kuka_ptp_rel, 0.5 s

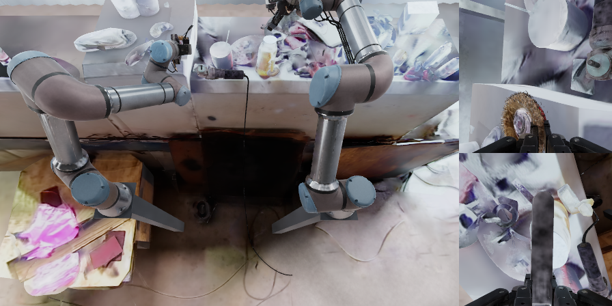R joints 95 -51 53 -104 -72 -59, 784 -208 259, 17 33 -93, -92 40 -2, 20. L joints 50 -65 105 -170 -64 -121, 703 233 194, 73 -4 -68, -68 -4 -73, 9. Camera -203 -17 1087, 37 0 -93, 1 -100 0

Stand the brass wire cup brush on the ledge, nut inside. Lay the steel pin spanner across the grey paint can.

R: PTP_REL {A1 11.18, A2 11.37, A3 -14.09, A4 -1.22, A5 -12.21, A6 33.18}
R: GRIP(0.2)
L: PTP_REL {A1 -0.07, A2 0.65, A3 0.26, A4 -0.86, A5 0.05, A6 -0.06}
L: GRIP(0.2)
